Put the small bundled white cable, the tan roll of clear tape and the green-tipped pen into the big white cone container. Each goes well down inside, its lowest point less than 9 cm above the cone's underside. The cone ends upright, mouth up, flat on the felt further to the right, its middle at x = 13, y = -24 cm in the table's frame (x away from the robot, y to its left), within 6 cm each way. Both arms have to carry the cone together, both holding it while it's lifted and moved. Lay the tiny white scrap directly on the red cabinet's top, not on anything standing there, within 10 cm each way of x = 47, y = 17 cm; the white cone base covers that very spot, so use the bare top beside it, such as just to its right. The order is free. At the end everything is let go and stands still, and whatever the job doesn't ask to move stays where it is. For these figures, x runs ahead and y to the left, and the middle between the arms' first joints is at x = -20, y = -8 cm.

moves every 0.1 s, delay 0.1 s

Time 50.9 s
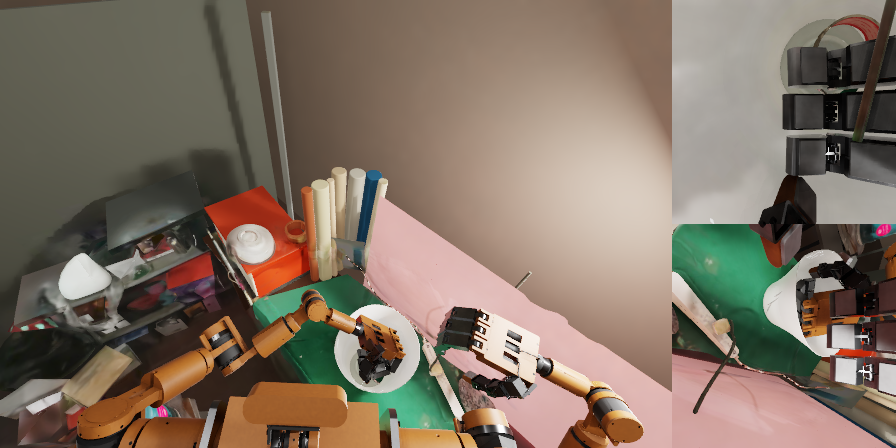C549 R593715316490599501526503403061e647749245 L534768318443561445540579545005e429740320

L502505498494497498500
L501503499497499499500
hold
hold
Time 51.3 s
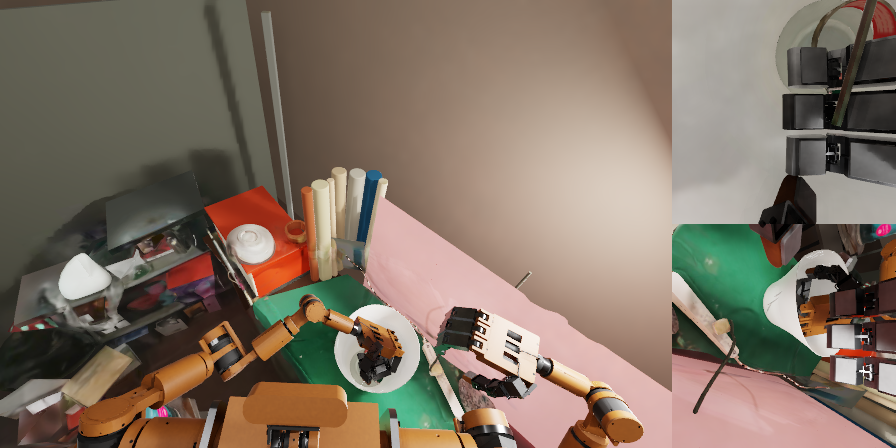C549 R593715316490599501526503403061e647749245 L534770317445558440540581542005e429742318

hold
hold
hold
hold
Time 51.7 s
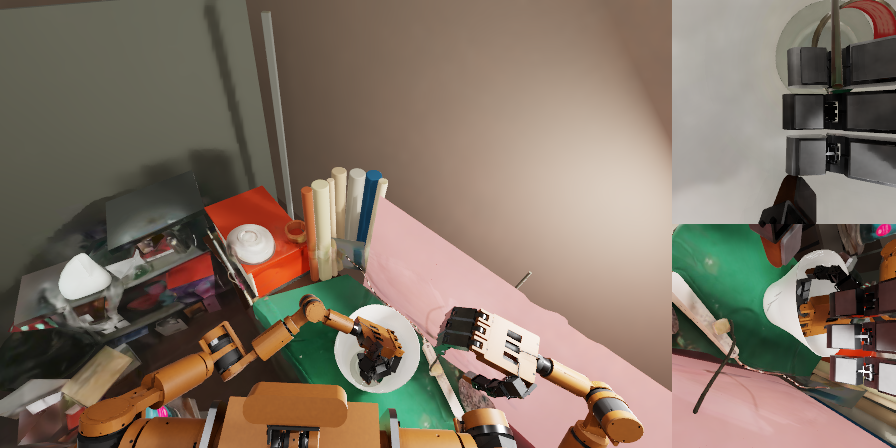C549 R593715316490599501526503403061e647749245 L534770317445558440540581542005e429742318

hold
hold
hold
hold
